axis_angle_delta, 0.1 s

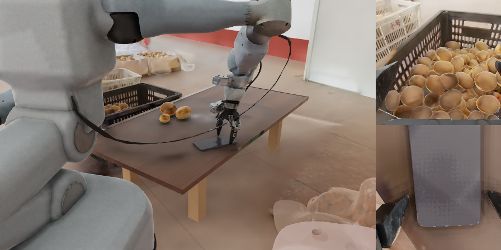R 332 -429 13, -11 13 -99, 77 63 0, 87. L 538 225 113, 95 -12 -28, -13 -99 -3, 101. Camera -730 -544 514, 90 22 -39, 23 -97 0

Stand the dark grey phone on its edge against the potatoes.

right position: 0.0 0.0 -0.2; rotation: -0.52 -0.07 -0.85 0.1; gripper: 8.7
